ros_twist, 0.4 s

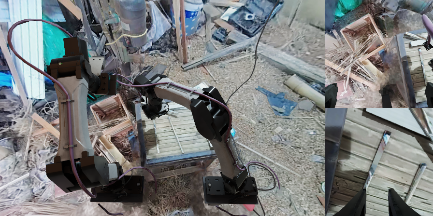R 295 83 81, 2 3 -100, 52 -85 -1, 22. L 279 271 315, 46 -1 -89, -1 -100 0, 90. Camera -152 38 869, 53 1 -85, 1 -100 -1

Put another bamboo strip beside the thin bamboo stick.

right_twist: {linear: {x: 0.094, y: -0.017, z: -0.003}, angular: {x: 0.00, y: 0.01, z: 0.65}}
right_gripper: {position: 0.022}
left_twist: {linear: {x: 0.000, y: 0.000, z: 0.000}, angular: {x: 0.00, y: 0.00, z: 0.00}}
left_gripper: {position: 0.090}
